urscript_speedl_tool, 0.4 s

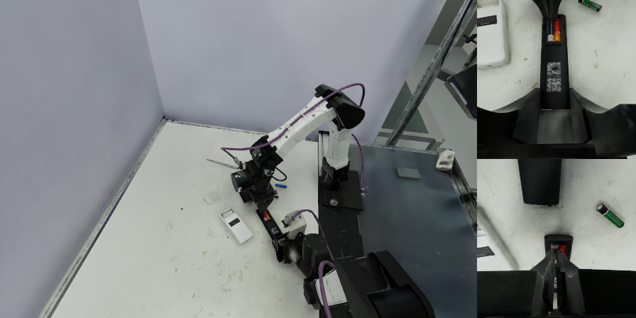R 84 791 516, -4 98 17, 91 -4 42, 0. L 140 808 406, -38 38 84, 91 -1 41, 40. Camera 826, 1 73 68, 100 -1 0

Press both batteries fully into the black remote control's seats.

speedl(in_tool([0.001, -0.003, -0.004, 0.01, -0.01, 0.00]), a=5) # right
rq_move(255) # right
speedl(in_tool([0.000, 0.000, 0.000, -0.01, 0.00, 0.00]), a=5) # left
rq_move(199) # left
